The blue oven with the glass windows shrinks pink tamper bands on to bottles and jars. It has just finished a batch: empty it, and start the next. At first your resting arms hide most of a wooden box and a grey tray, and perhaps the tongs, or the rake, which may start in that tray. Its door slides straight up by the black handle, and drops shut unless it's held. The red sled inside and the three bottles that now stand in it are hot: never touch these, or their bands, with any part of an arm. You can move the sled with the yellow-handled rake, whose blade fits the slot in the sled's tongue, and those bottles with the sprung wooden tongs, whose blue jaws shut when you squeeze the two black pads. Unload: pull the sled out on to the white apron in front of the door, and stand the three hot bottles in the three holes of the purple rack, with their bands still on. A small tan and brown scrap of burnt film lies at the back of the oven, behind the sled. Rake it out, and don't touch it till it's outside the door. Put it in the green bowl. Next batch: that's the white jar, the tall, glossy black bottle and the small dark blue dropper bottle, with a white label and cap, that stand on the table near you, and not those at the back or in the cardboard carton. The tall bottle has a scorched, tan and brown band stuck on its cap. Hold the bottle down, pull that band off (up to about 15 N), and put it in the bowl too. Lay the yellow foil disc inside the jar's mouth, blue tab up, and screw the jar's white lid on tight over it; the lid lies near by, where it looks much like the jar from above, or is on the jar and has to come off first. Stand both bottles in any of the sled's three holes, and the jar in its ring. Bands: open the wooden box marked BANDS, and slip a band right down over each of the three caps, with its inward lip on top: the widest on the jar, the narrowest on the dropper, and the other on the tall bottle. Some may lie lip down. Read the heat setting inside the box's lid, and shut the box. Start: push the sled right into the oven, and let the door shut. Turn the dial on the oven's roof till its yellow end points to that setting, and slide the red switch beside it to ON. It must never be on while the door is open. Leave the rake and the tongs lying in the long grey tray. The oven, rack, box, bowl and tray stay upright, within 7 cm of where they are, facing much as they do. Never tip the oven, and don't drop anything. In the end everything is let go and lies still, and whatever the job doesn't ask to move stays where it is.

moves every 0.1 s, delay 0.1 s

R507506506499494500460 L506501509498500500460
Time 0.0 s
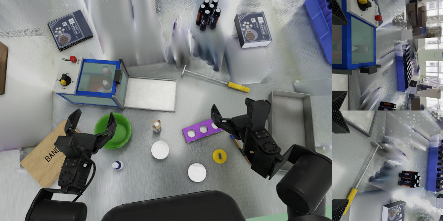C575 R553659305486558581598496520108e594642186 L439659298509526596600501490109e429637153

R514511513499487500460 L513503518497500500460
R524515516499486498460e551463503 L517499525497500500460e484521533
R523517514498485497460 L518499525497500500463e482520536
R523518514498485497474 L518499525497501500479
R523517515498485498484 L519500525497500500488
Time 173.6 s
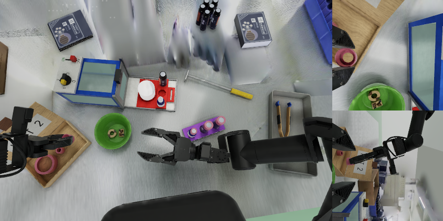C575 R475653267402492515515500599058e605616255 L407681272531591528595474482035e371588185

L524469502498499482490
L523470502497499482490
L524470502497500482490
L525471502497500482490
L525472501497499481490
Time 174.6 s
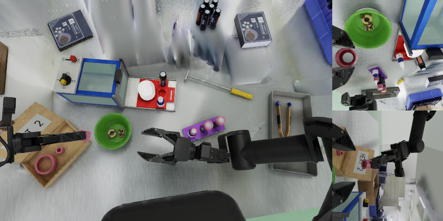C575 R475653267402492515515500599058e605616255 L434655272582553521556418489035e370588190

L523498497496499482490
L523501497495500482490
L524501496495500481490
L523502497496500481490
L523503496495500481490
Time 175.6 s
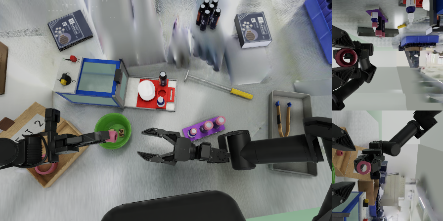C575 R475653267402492515515500599058e605616255 L455652271598495520495400499035e370590212

L509503498498500494490
L507502498498500495490
L506500499498500494490
L508501499498500494490
L508501499498500494490
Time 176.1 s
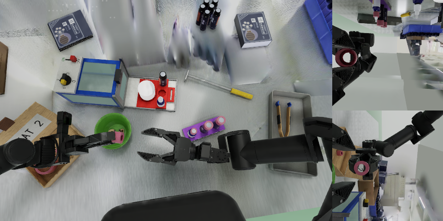C575 R475653267402492515515500599058e605616255 L460653270596482520481402502035e372593221

L508501498498500494490e506504517
L508501499499500494490
L505501499499501497490
L502500500
hold
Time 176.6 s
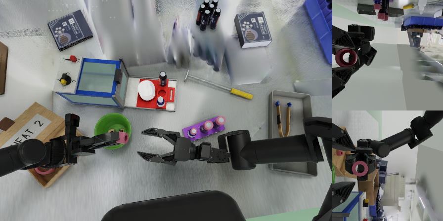C575 R475653267402492515515500599058e605616255 L463653270595476520474403504035e374595226

hold
hold
R490498501
R482497503
R480495502
R488496502
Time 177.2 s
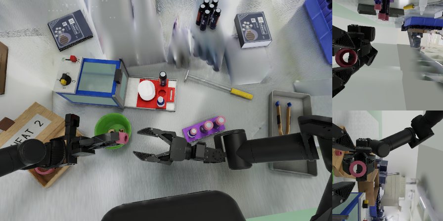C575 R471653267402492516516500599058e603617256 L463653270595475520474403504035e374595226

R490497502
R490498503
R490498502
R494499502
R495499502
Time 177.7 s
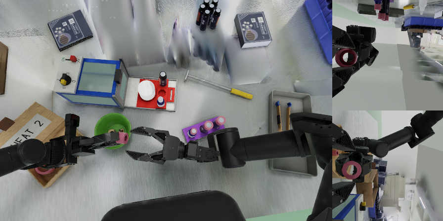C575 R466652268402492515515500599058e599618259 L463653270595475520474403504035e374595226

R494500503
R493499502
R493499502
R495499502
R497499502500500500492e500503498
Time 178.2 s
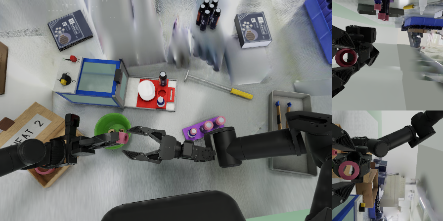C575 R463652268402492515515500599058e597619259 L463653270595475520474403504035e374595226

R499500502500500500492e501503497
R500501501500500500484
R501501501500500500484
R501500501500500500484
R501500501500500500484
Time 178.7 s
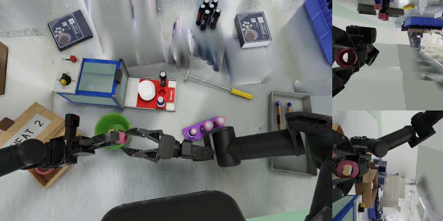C575 R463652268401492515515500599041e597619259 L463653270595475520474403504035e374595226

R500500501500500500484
R500500500500500500484
R500500500500500500492
R500500500500500500492
R500500500500500500492
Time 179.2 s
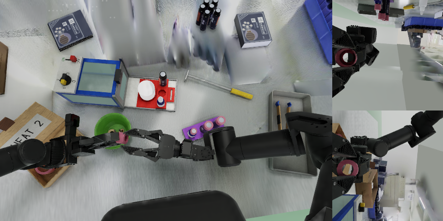C575 R463652269401492515515500599035e597619259 L463653270595475520474403504035e374595226

hold
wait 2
L500500500500500500518
L500500500500500500518
L500500500500500500514
L500500500500500500505
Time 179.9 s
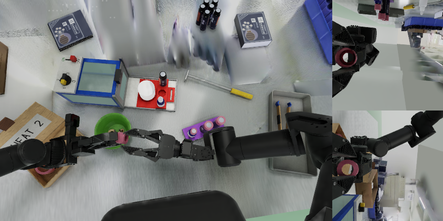C575 R463652269401492515515500599035e598619259 L463653270595475520474403504050e374595226

hold
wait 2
R506498499 L494502501
R512497498 L488503502
R519498504499500497490 L479508500501500504500
R522499511499500493490 L473512498502500509500
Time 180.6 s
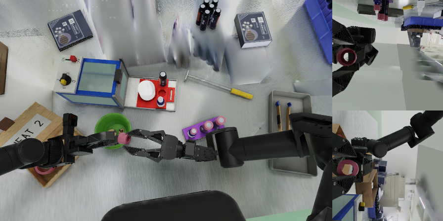C575 R466651268401493515515500599035e600617258 L460654270595476520475403504050e374594225

R520502523499500488490 L468514496502499514540
R516504529499500486490 L468514494503499517540
R515503532499500485490 L468512493503498518536
R515503531499499485490e514473497 L470511493503498518517
R515502532500499485490e512475497 L470511493504499518507
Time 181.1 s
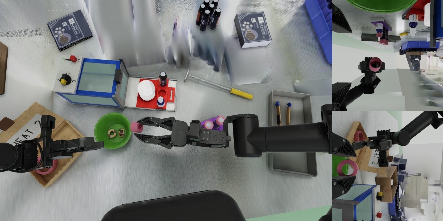C575 R474655279402516514514501599035e609604258 L445662266598503519502400501091e370590211

R514502534500500485490 L470510495505499518500
R514502533499499485490 L470510495504499518500
R514501533499499485490 L470510495504499518500
R514501534500500485490 L470510495504499518500
R514502534500500485490 L470510494504499518500
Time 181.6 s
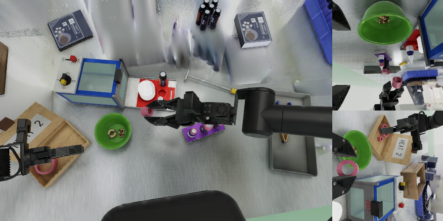C575 R482659294410543511513501599035e611592259 L429669261592534521536407496095e370590192

R513502533500499485490 L470511493504500518500
R513502533499499485490 L471511493504500518500
R512502533499499485490e486487515 L471511493503499518500
R513503534500499485490e483489516 L470512492503499518500
R512502534499499485490 L470512491503500518500
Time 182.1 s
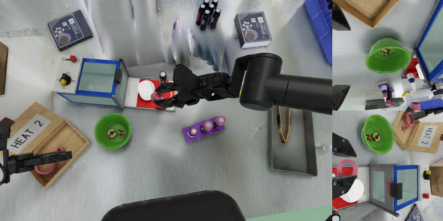C575 R489663310426566508511500599035e605583266 L414676258575561524564424492095e373590179

R513504533499499485490 L470513490503500518500e509504476
R512502533499499485490 L471513490503499519500e510504476
R513504532499500485490 L471512492504499518500
R513504533499500484490 L471511492504500518500
R514505532499499484490 L471513490503500518500
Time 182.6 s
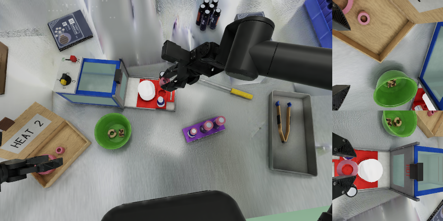C575 R496666325447584505510500600035e592576275 L398683253551582528586450489095e377591168

R512505531499499485490e466495515 L472512490503500518500
R512506529499500486490e467499513 L471512490502499518500
R505504516499500493490 L483507493501499511500
R501507506 L487506495501500509500
R502511502 L483508494502500511500
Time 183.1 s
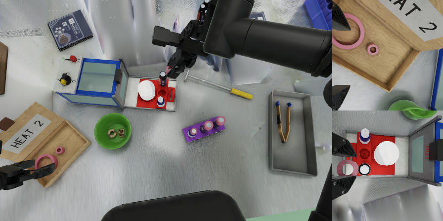C575 R501669337465594503508500600035e578573281 L385689250525592531597478488095e382590161

R501512501499500499490 L484509492502500510500
R500508501 L491506493501500506500
R499503500 L493505495500500505500
L492505496500499505500
L493505495500499505500
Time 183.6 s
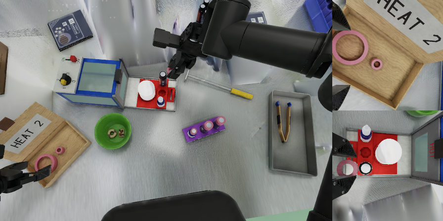C575 R502672338466594503508500600035e577575281 L379691248513593533599491488095e383590158

L493504496501500504500
L494503496501500504500
L495504495500500504500
L495504496500500504500
L496503497
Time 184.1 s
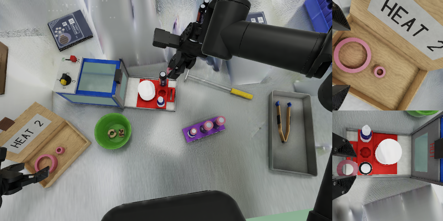C575 R502672338466594503508500600035e577575281 L375693247505594534599499488095e384590157

L499502497
L500501497
L500501497
L500501498
hold
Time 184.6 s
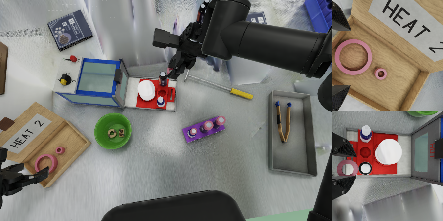C575 R502672338466594503508500600035e576575281 L375693246504594534599500488095e384591157

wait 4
R492501501 L499514503
R484503501 L499529507
R484503500 L501528508
R486502500 L501520506
R486502502 L500515507
R489501501 L500511505
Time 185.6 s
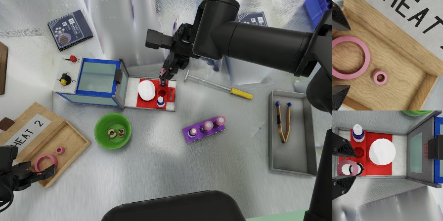C575 R495673338466594502508501600035e572576282 L374704248504594534599500488095e382594161

R496500501 L501507504
L500503502500500500492
L500500502500500500492
L500499502500500500484
L500500502500500500484
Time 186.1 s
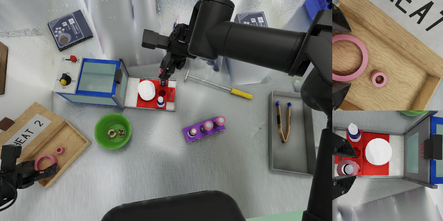C575 R493673338466594502508501600035e570577283 L375706249504594534599500489087e381595163

L500500502500500500484
L500500501500500500484
L500498500500500500484
L500498500500500500492
L499498501500500500492
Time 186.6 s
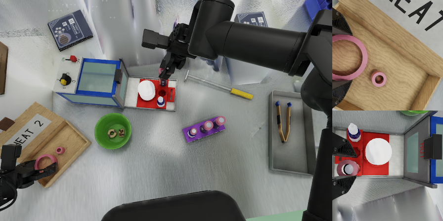C575 R493673338466594502508500600035e570577283 L375706249504594534599500488080e381595163

L499493500500500500492
L500486500
L500481501
L500481501
L499483501
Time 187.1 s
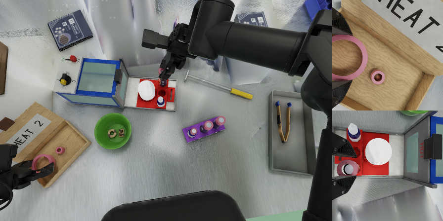C575 R493673338466594502508500600035e570577283 L375700249504594534599500488080e382593161

L499486501
L499488501
L500490501
L500492500
L500492500
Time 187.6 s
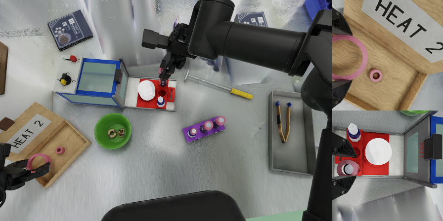C575 R493673338466594502508500600035e570577283 L374695250504594534599500488080e383592160

L500492500
L500492501
L500495500
L500498500
hold
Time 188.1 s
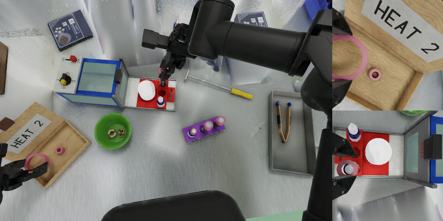C575 R493673338466594502508500600035e570577283 L374692250504594534599500488080e383591159

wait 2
R500503500
R500507500
R500509499
R500509499
R500509499
R500508500
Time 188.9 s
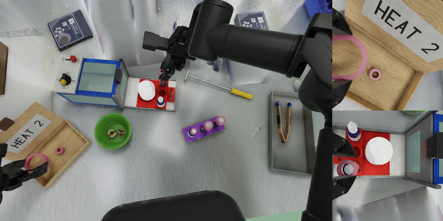C575 R494676338465594502509501600035e570578283 L375692249504594534599500488080e383591159

R500507499
R499506500
R499507500
R500508499
R500506499
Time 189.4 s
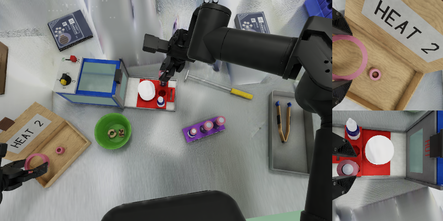C575 R493680338465594502509501600035e569580283 L375692249504594534599500488080e383591159

R500502499
hold
hold
R500501500 L510492508
L520484516
R500501500 L525478524
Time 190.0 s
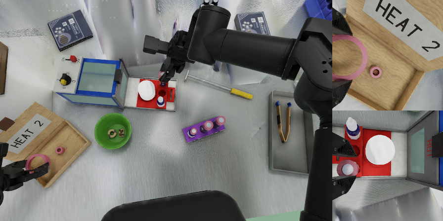C575 R494680338465594502509501600035e569581283 L379690251504594533599499489080e382592160

L516484519
R500501500501500499514 L516485518
R500501500501500499512 L520483519
R499500499500500500509 L525478524
L516484518
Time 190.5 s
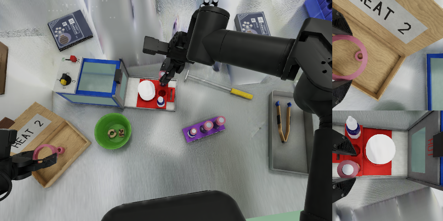C575 R494681338466594503509500600044e569581283 L388682258504594533599499489080e379595166

L516485518
L520483519
L524479523
L515486516
R500493500 L514486516
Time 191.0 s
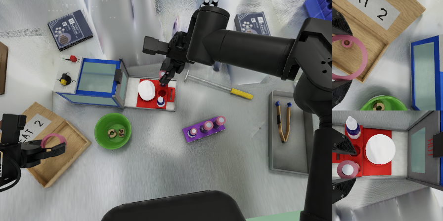C575 R494681338466594503509500600045e569580283 L399673268505594534599499488080e374593178

R500485500 L519483518
R500480501 L524480522
R500485502 L515487515
R517479499501501502500 L521483519
R534469495501502504500 L531475526
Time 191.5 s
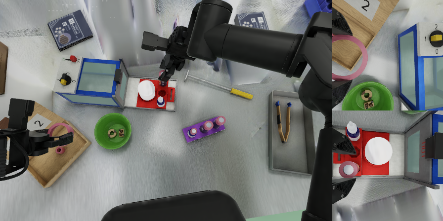C575 R495674336465594502508500600045e574577282 L409665276504594533599499489080e370589190

R539470499501502505500 L533474528
R531479498501502504500e539498484 L527479523
R529486496501502503500e535502484 L524481521501499501490
R516492497501501503500 L514488515
R518496498501501503500 L516491515
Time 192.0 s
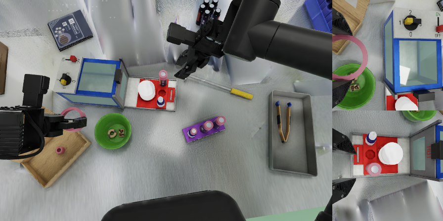C575 R509664336459591505512499599045e590574276 L421656286504594534599500489080e369583206

R523498496501501504500 L522489519
R525499498501502503500 L521490517
R527500497501502504500 L521494519
R531499495501502506500 L525497522
R538501495501503506500 L528499522
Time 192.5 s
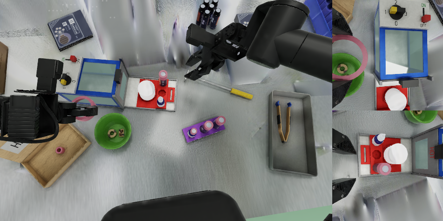C575 R520663334453588508513498599045e602575268 L432652295504594535599500490080e371578219

R537503494501503505500 L527501521
R537504494501503505500 L528501522
R535504494501503505500e524513473 L526501521
R535508494501503506500e522515473 L527500522
R534510494501503507500 L528500522
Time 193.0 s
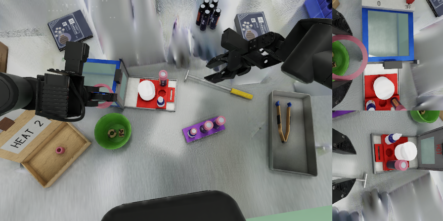C575 R538663332443582513518497598045e616580254 L447652307504594534599500490080e379573238

R535512495500503506500 L527500522
R535514495500503505500 L527500522
R535517495501503505500 L528500523
R534518494500503505500 L528500522
R534519494500503505500 L527501522500499500490e527491525
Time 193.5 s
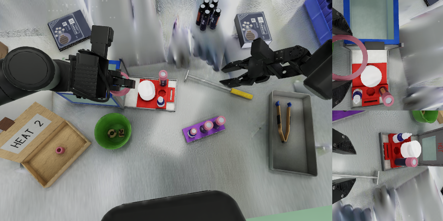C575 R553668331436575516522498598045e622584245 L459652317503594534599500490080e389571252

R535519494501503505500 L528501522e529492524
R534520494500503505500 L525501521
R534520493500503505500 L522505519
R533519494500503505500 L521509516
R535520493500503505500 L517515513
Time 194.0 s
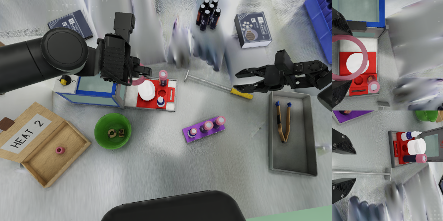C575 R570676329429567521526498596045e624590241 L473654327503594534600500490080e402570263

R534520494500503505500 L514519511
R534521493500503505500 L507527507
R535522493500503505500e493525503 L503533503
R533522492500502504500e491528503 L501534500
R519515495 L501532499
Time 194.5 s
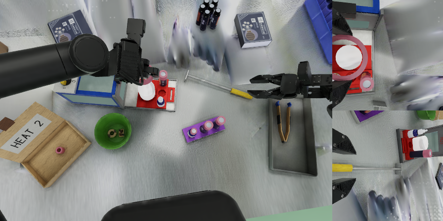C575 R586684327423559525530499595045e622597242 L477666331504594535600500490080e407575267

R506509497 L500528499
L499523499
L500518500
L500511500
L500510500
